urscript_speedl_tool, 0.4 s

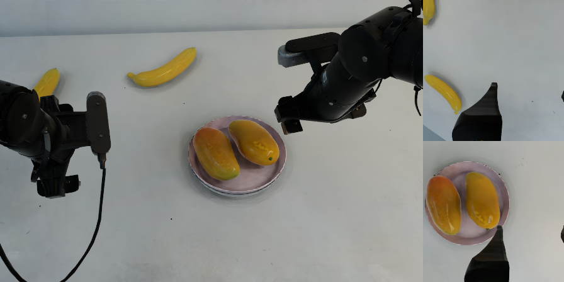R 141 433 384, -10 93 35, 97 1 26, 72. L -242 448 334, -7 91 40, 15 41 -90, 80. Camera 564, -3 78 62, 100 4 0

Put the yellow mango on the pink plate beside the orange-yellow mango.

halt
